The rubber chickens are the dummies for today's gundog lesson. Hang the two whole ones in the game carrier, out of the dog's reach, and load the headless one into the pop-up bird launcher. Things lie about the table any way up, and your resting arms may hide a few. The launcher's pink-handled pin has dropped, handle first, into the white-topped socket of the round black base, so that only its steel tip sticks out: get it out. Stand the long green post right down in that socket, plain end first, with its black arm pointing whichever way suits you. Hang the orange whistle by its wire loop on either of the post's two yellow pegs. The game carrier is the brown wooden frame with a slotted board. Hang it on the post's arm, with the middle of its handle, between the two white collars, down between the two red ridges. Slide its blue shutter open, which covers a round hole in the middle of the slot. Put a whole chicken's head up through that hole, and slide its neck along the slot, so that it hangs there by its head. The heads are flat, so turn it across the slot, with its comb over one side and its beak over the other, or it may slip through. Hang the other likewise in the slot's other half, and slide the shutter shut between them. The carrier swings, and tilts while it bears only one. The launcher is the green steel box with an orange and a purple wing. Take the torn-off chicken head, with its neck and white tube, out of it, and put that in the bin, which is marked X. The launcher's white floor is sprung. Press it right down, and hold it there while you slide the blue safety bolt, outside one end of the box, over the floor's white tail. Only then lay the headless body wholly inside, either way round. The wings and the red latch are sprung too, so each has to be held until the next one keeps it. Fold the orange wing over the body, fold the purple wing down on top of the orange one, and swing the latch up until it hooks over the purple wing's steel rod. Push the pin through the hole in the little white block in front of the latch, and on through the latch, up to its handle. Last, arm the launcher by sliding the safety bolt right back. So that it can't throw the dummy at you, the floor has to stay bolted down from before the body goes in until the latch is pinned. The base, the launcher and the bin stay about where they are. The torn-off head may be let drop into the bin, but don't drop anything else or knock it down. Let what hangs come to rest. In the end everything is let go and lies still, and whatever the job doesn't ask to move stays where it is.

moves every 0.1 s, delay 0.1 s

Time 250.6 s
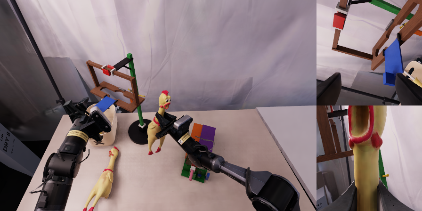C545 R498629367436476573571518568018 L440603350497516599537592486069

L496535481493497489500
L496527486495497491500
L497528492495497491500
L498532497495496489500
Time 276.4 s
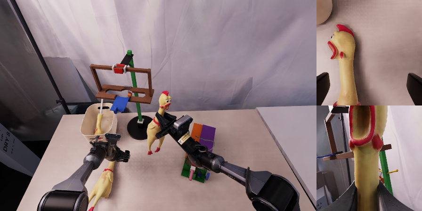C545 R498629367436476573571518568018 L440698353501594534599503487098

L481499468486497495500
L478498464484496495500
L477499461483497494500
L479500463483498494500
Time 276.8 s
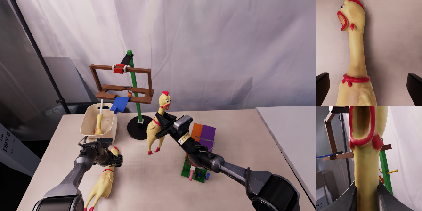C545 R498629367436476573571518568018 L434697344504598522600498490098

L482500467485499494500
L489499477489500495500
L492498482491500495500
L493498484492500496500
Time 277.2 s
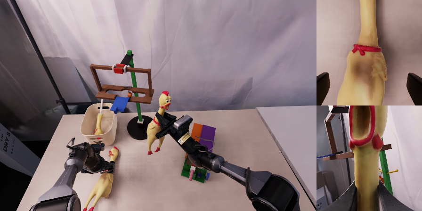C545 R498629367436476573571518568018 L427698333509599507599492493098

L495499485492500496500
L495499487493500496500
L496499490494500496500
L496500491494500497500
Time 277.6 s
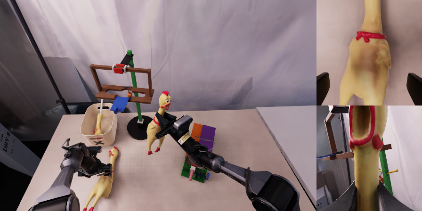C545 R498629367436476573571518568018 L425697329511599501599489495098

L497501491494500497500
L497501491494500497500
L496501491494501497500
L498501494496501497500
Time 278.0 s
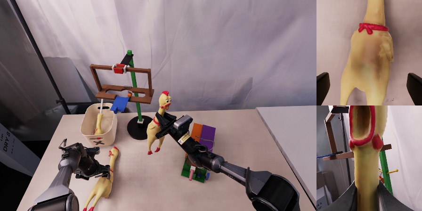C545 R498629367436476573571518568018 L424697326513599496599487496098

L499501496497501498500
L500501498497501498500
L500501498497501498500
L500501498498501498500
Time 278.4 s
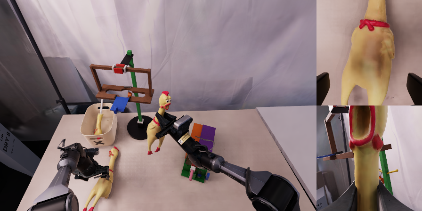C545 R498629367436476573571518568018 L424697326514599495599486496098

L500501498
hold
hold
hold
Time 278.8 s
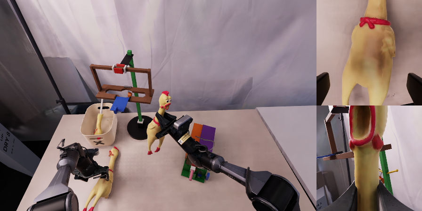C545 R498629367436476573571518568018 L423697325514599494599485495098

hold
hold
hold
hold
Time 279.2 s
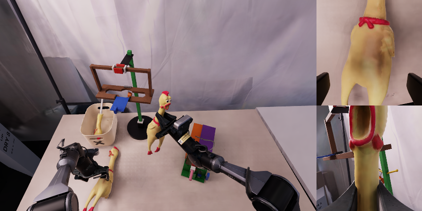C545 R498629367436476573571518568018 L424697325515599494599485495098

hold
L502515498500499498500
L503528496500499497500
L503526496
L503526498
L503524499
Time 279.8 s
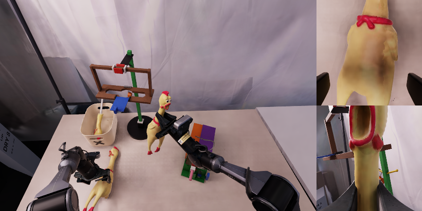C545 R498629367436476573571518568018 L425704324518598493598482496098

L503522498
L503520498
L504517498
L504515498
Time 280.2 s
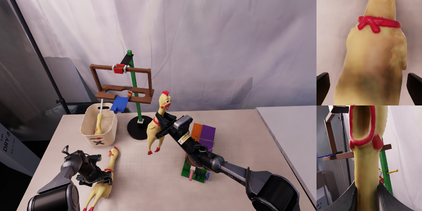C545 R498629367436476573571518568018 L425711324518598494598482497098

L504513498
L503511498
L503511498
L504511498
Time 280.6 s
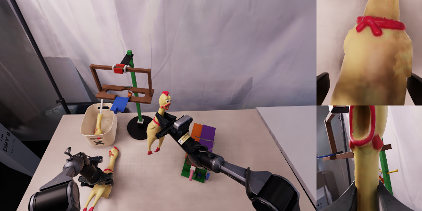C545 R498629367436476573571518568018 L426714324518598494598482497098

L504512498
L503509498
L502506498
L502504498
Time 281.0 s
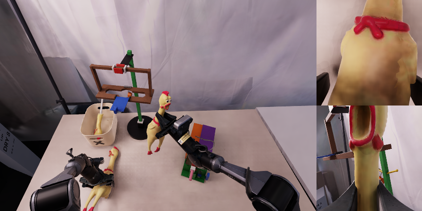C545 R498629367436476573571518568018 L426716324518598494598482497098

L502503497
L502503497
L502503498500501500460
L502502498500500500460
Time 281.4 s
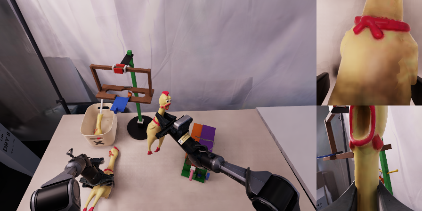C545 R498629367436476573571518568018 L427716324518598494598481496084

L501501499500500500460
L501501499500500500460
L501501499500500500460
L501501499499500500460
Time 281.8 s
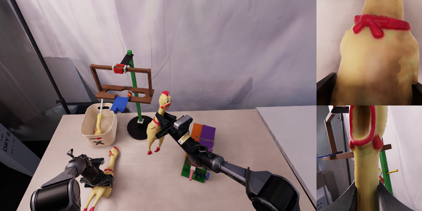C545 R498629367436476573571518568018 L427717324518598494598482496078

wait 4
R503500501500501500490 L501486499
R507500503500502500490 L501472499
R509500504500503501490 L512467506505502501490
R511500505500504500490 L520468515511503503490
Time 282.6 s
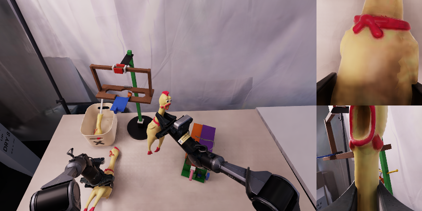C545 R498629368437476573571518568018 L429712323519598493598481496078

R513500506500504500490 L526477526519504504490
R514500506500504500490 L527484532523503504490
R511500504501503500490 L523489536526501504490
R508499502 L518489538527500503490
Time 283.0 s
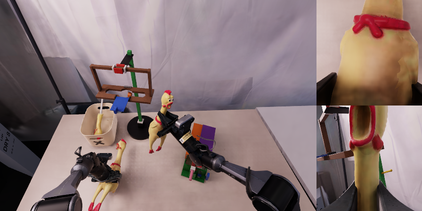C545 R501630370439476575573518565018 L439708330514598511598488486078

R506498501 L511487540527499504490
R505498500 L507484541528499504490
R505497500 L501481542528498505490
R505497500 L498478542528498505490
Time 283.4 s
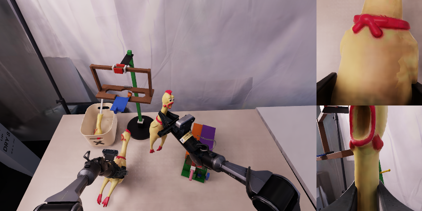C545 R501630370439476576574518565018 L442707340509593536598497483078

R504498500 L494475542528498506490
R503498499 L491473542529498506490
R502498499 L488470541529497507490
R501498500 L486468539529497508490
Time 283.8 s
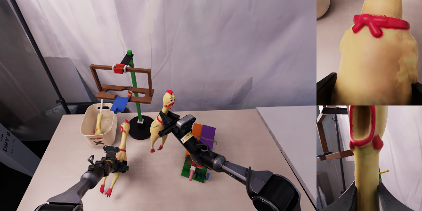C545 R502629370440475576574518565018 L441703351502581559598508485078

L486466537528496507490
L486466534528495507490
L488464531528494505490
L491463528528494504490
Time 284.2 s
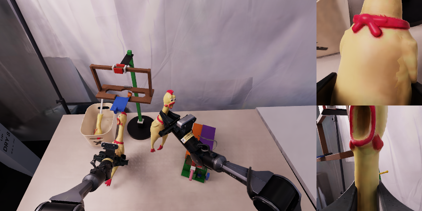C545 R502629370440475576574518564018 L437696360494563578598520492078

L498461526529493502490
L503461522528493501490
L502467517521495500490
L504471513517496500490
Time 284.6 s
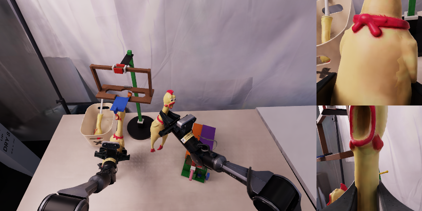C545 R502629370440475576574518564018 L439689366488542590597524502078

L506476511514497500490
L507478510513497500490
L505479509512497500490
L504479508511498500490
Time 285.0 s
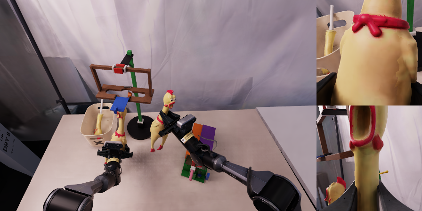C545 R502629370440475576574518564018 L442686367486533593597524506078

L503479508510498500490
L503480508510498501490
L504480508510498501490
L502480508510498500490
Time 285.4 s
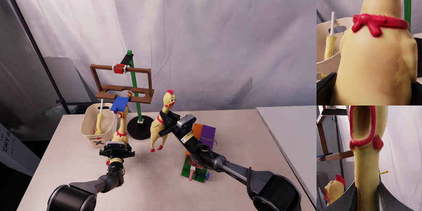C545 R502629370440475576574518564018 L444685368485529595597525508078

L500481508508499500490
L498482507507499500490
L498483507506499499490
L498483507506499499490
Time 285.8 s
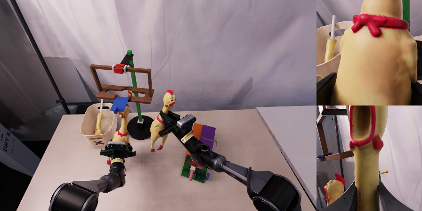C545 R502629370440475576574518564018 L445685368485527595596526508078

L498483507506499499490
L498484506506499499490
L498488504504499499490
L499492502
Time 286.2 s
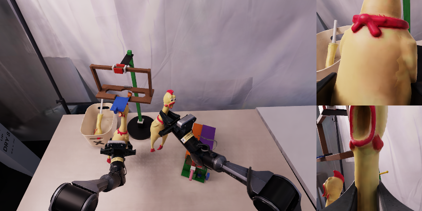C545 R502629370440475576574518564018 L445682370484523596596525510078

L499495501
L499498500
hold
hold
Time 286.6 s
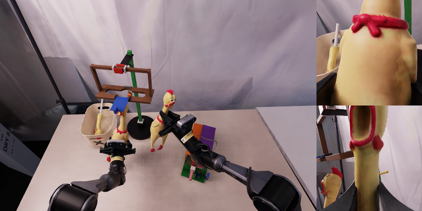C545 R502629370440475576574518565018 L444680370484522596596524510078

hold
L505497504502500499490
L510493507503500498490
L513491511505499497490
L516492512505499497490
L514493513505499497490
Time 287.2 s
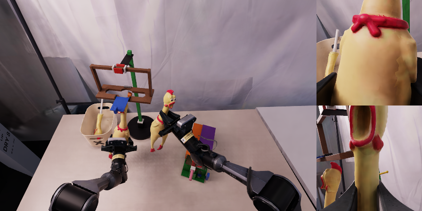C545 R502629370440475576574518565018 L447677373484517597597521512078

L512493514504499497490
L511492514504498497490
L512492514504498497490
L511493513504498498490
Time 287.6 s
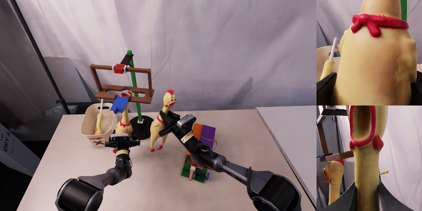C545 R502629370440475576574518565018 L450673378482511598597516516078

L510494512504498499490
L509495510503499500490
L508494509503499500490
L507493508503499499490
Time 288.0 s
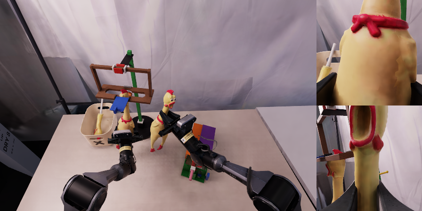C545 R502629370440475576574518565018 L453670382481508598597513518078

L507493508504499499490
L507493508504498499490
L507493509504498499490
L506493509503498499490
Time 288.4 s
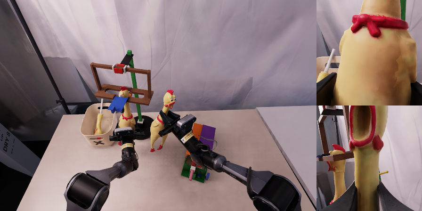C545 R502629370440475576574518564018 L454667384479503598597509521078

L505492508503498500490
L504496505
L503500503
L503503501
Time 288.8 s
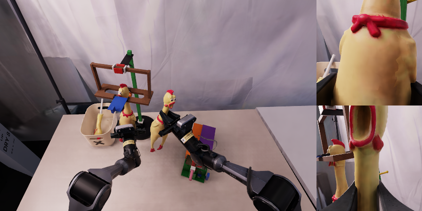C545 R502629370440475576574518564018 L455664386477500597597507523078

L503504501
L503504501
L503504501
L502503500
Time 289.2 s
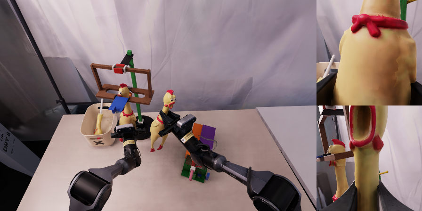C545 R502629370440475576574518564018 L455664387477500597597508523078

L502503500
L501502500
hold
hold
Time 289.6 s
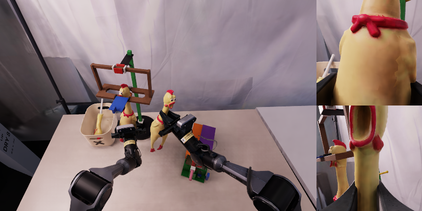C545 R502629370440475576574518564018 L455665387477500597597508523078

hold
L502497502501502499490
L503494505503503499490
L503491507504503499490
L504488508505502498490
L502487508505500498490
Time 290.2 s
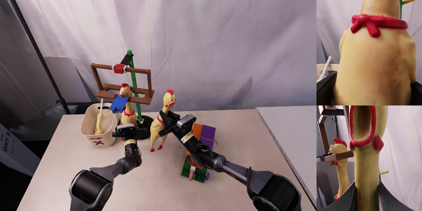C545 R502629370440475576574518564018 L457663388479498598598507521077

L501486508505499498490
L501486507505498498490
L500487507504498497490
L498485505504497497490
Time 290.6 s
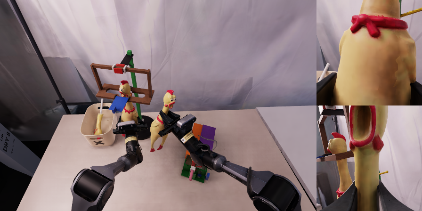C545 R502629370440475576574518564018 L457659391478493597597503523077

L498484504505497498490
L497483502504498499490
L497483501
L494488501
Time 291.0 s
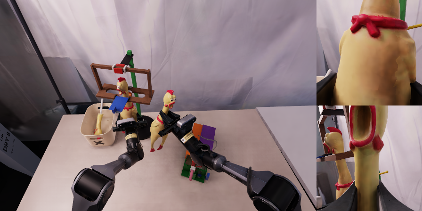C545 R502629370440475576574518564018 L457655392475490596597501525077

L492490501
L492493501
L494495500
L498495500
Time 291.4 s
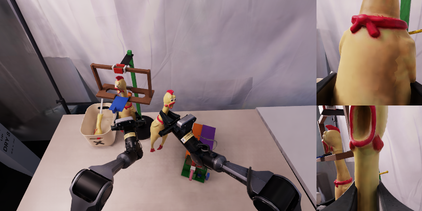C545 R502629370440475576574518564018 L455653392474490596596501526077

L500496500
L500496500
L500496499
L500497499
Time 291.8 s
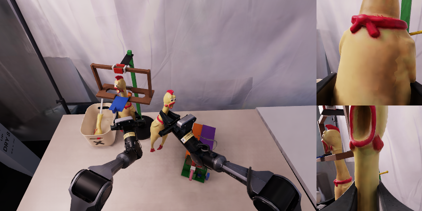C545 R502629370440475576574518564018 L455653392474490596597501526077

hold
hold
hold
hold
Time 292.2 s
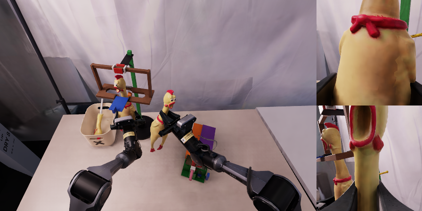C545 R502629370440475576574518564018 L455652392475489596597501525077

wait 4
L497500501
L495499502
L493499502499499500490
L493499502
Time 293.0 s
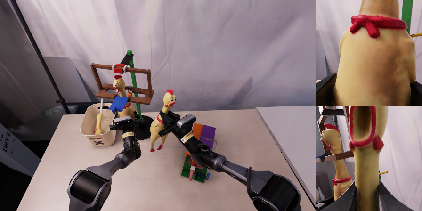C545 R502629370440475576574518564018 L453652392475490596597501525077

L492500503
L490500503
L493499502
L493500502
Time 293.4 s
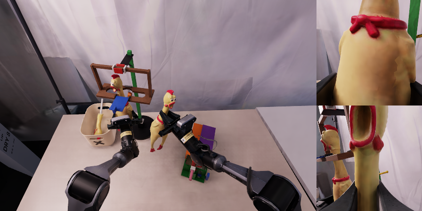C545 R502629370440475576574518564018 L450652393474490596597501526077

L494500502
L494500502
L493500502499499500490
L493500502
